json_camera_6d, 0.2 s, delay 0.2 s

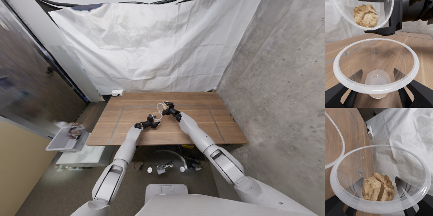R 24 -23 905, -65 -48 58, 16 -84 -52, 76. L -51 118 921, 80 -28 53, 57 62 -54, 76. Base. Camera 831, 1 -66 -75
{"right": {"position": [0.024, -0.023, 0.905], "rotation": [-0.742, 0.248, -0.623, 0.157, -0.839, -0.521], "gripper": 0.076}, "left": {"position": [-0.051, 0.118, 0.921], "rotation": [0.176, -0.734, -0.656, 0.574, 0.618, -0.537], "gripper": 0.076}, "base": [0.000, 0.000, 0.000]}

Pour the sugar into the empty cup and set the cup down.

{"right": {"position": [0.011, -0.018, 0.888], "rotation": [-0.759, 0.449, -0.472, -0.010, -0.733, -0.680], "gripper": 0.073}, "left": {"position": [-0.051, 0.117, 0.921], "rotation": [0.177, -0.734, -0.655, 0.573, 0.618, -0.538], "gripper": 0.074}, "base": [0.000, 0.000, 0.000]}
